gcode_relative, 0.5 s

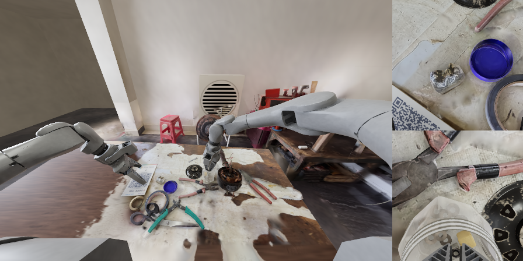R 403 -59 66, 7 8 -99, 45 89 10, 8. L 300 327 153, 24 -35 -91, -83 -55 0, 119. Base. Camera -109 27 667, 87 0 -50, 0 -100 0

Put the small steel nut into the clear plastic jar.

T1 G91 G1 X-1.6 Y0.4 Z-3.8 A-0.1 B0.4 C0.1 S22.8
